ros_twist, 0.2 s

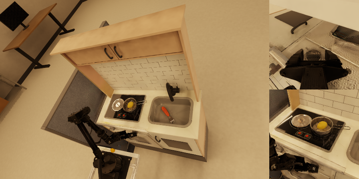R 191 -17 8, 51 -49 -70, -1 81 -58, 55. Camera -11 -499 844, 47 50 -73, 25 -87 -43

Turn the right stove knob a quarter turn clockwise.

twist: {linear: {x: 0.012, y: -0.013, z: -0.012}, angular: {x: -0.03, y: -0.04, z: 0.00}}
gripper: {position: 0.056}
